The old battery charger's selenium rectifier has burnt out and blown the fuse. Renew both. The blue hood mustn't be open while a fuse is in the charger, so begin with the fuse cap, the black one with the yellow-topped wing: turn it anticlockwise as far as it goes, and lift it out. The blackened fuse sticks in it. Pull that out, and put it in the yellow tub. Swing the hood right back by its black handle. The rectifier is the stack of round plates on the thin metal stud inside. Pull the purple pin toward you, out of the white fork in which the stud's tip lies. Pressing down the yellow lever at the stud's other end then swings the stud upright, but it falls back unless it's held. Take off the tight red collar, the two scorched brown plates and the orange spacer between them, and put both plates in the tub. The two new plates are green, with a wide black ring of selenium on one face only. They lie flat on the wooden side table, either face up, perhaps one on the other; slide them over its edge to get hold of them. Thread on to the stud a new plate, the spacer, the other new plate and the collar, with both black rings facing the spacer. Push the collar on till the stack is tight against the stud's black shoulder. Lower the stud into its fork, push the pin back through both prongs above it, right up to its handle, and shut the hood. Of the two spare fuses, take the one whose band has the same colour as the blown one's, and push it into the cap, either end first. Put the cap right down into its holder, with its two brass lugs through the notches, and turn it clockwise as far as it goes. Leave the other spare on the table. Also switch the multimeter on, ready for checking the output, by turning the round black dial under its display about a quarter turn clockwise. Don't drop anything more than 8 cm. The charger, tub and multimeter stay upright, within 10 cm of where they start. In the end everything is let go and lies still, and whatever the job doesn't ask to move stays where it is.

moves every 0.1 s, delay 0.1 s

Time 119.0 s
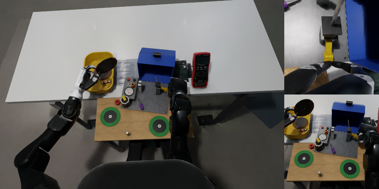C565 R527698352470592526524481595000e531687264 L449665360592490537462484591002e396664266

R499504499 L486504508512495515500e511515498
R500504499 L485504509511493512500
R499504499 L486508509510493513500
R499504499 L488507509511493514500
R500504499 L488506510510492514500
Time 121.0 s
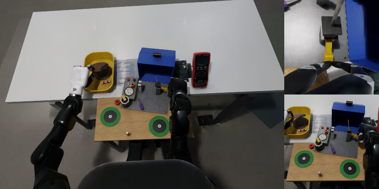C565 R527698352470592526524481595000e531687264 L433688376532559574501421562002e405670270

R499504499 L498510508499495511500
R500504499 L501510508499496511500
R499504499 L502504505499498506500
R499504499 L501502504500498502500
R499504499 L499503505501498502500
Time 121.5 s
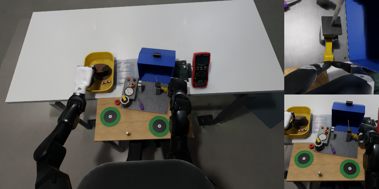C565 R527698352470592526524481595000e531687264 L432693378518565574509424564002e408670273

R499504499 L500505505
R499504499 L500504505501500502500
R499504499 L500503504
R499504499 L501503504501499501500
R499504499 L502500504
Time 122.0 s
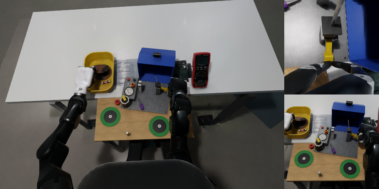C565 R527698352470592526524481595000e531687264 L431697379515566574511425565002e410670274

R499504499 L503498503
R499504499 L501495503
R499504499 L500496502
R499504499 L500496502
R499504499 L501496502
R499504499 L501497502
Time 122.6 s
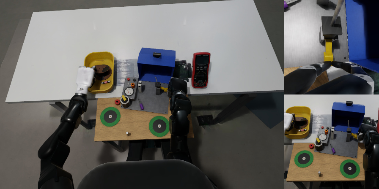C565 R527698352470592526524481595000e531687264 L432698380515566574511424565002e411671274

R500504499 L501498501
R499504499
R499504499
R500504499
R499504499
R499504499
R499504499
R499504499 L500500500500500501532
R499504499 L499500500500500501532
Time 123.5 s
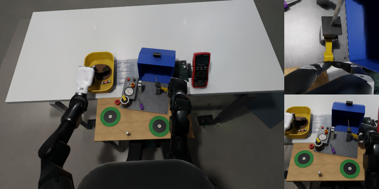C565 R527698352470592526524481595000e531687264 L432697380514565575510424564005e411671274

R499504499 L500500500499501500521
R499504499 L500500500499501500506
R499504499
R500504499
R499504499
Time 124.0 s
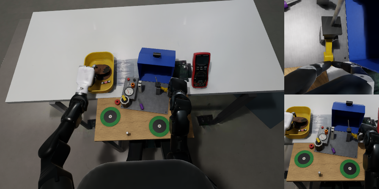C565 R527698352470592526524481595000e531687264 L432697380515565575511424564026e410670274

R499504499
R500504499
R499504499 L499486493500501500500
R500504499 L498472486501502500500
R500504499 L503459476503507501500
R499504499 L509458468504511502500
R500504499 L518468469503510503500
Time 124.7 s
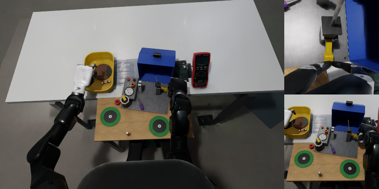C565 R527698352470592526524481595000e531687264 L435685374520564574517423562026e402667270

R499504499 L521480473501508503500e487503484
R499504499 L524487475500507503500e494508487
R500504499 L529496477498505500500
R499504499 L532502480497504500500
R499504499 L533505482497503501500
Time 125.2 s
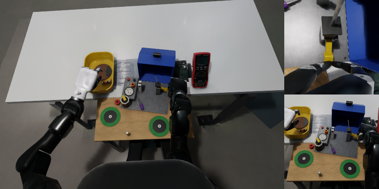C565 R527698352470592526524481595000e531687264 L446676362526565572528424559026e396667264

R499504499 L526505486498503501500e512518496
R499504499 L526504485497502500500e515522495
R499504499 L529505483495500499500
R499504499 L535504480495500500500
R500504499 L524502486e517519497
